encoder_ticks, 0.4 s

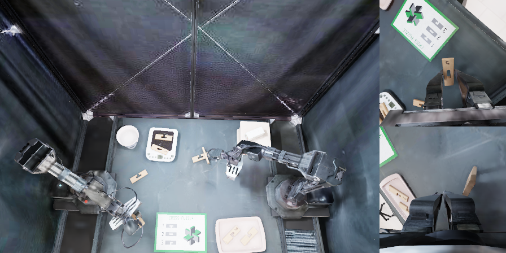R joints -30 -3 34 23 66 -18, 67 -191 99, -36 9 -93, 86 -36 -36, 0. L joints -30 -25 61 1 27 14, -124 237 78, -21 -38 -90, -72 69 -12, 28. Camera -222 7 1257, 43 0 -90, 2 -100 1
1701,2009,2440,2314,2795,1843,0,1710,1765,2743,2057,2356,2209,28

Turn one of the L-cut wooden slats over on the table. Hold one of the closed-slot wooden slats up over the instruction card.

1703,2008,2435,2316,2797,1843,0,1706,1770,2741,2062,2358,2196,0
